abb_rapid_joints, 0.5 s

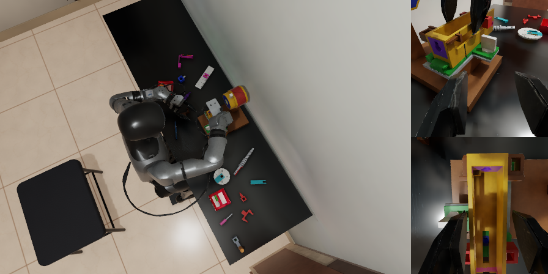R joints -100 -30 81 17 51 49 46, 309 30 115, 0 37 -93, 100 3 1, 44. L joints 15 47 3 -25 -30 5 -44, 220 102 103, 51 -83 -24, -85 -52 0, 45. Camera 87 -322 1257, 12 25 -96, 90 -44 0
T_ROB_R: MoveAbsJ [-99.6,-29.7,80.7,16.7,51.1,48.7,45.9], vmax, fine, tool0;
T_ROB_R: g_MoveTo 43.9;
T_ROB_L: MoveAbsJ [14.7,46.8,3.1,-24.8,-30.5,4.9,-44.0], vmax, fine, tool0;
T_ROB_L: g_MoveTo 45.5;

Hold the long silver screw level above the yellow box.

T_ROB_R: MoveAbsJ [-99.8,-37.9,76.7,8.4,56.4,54.0,41.4], vmax, fine, tool0;
T_ROB_R: g_MoveTo 44.3;
T_ROB_L: g_MoveTo 45.6;
